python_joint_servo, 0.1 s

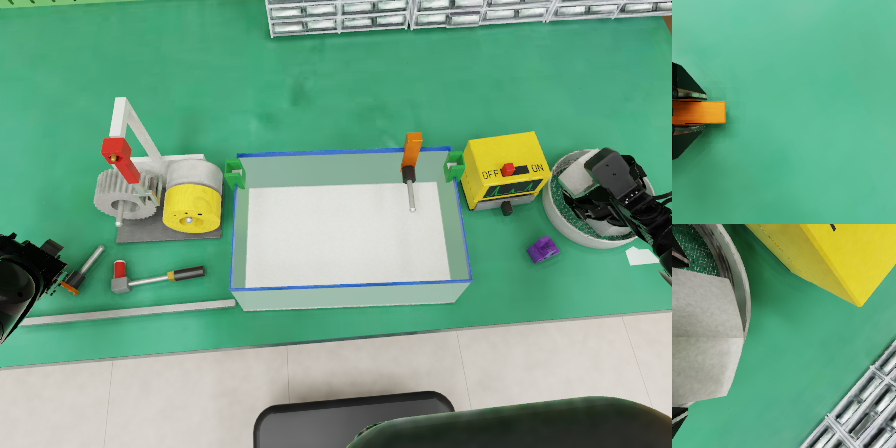R joints -41 -54 79 -56 -45 -1 -2, 577 -481 41, 79 -1 -62, 38 -77 50, 98. L joints -49 56 -85 -59 134 4 45, 491 570 21, 27 43 -86, 84 -55 -1, 18. Camera 151 58 862, 41 -4 -91, -10 -99 0
right.servo_j([-0.713, -0.942, 1.386, -0.972, -0.778, -0.021, -0.043])
right.gripper.move(0.098)
left.servo_j([-0.857, 0.982, -1.476, -1.023, 2.331, 0.074, 0.788])
left.gripper.move(0.018)

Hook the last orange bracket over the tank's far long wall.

left.servo_j([-0.867, 1.008, -1.472, -1.063, 2.333, 0.076, 0.809])
left.gripper.move(0.000)
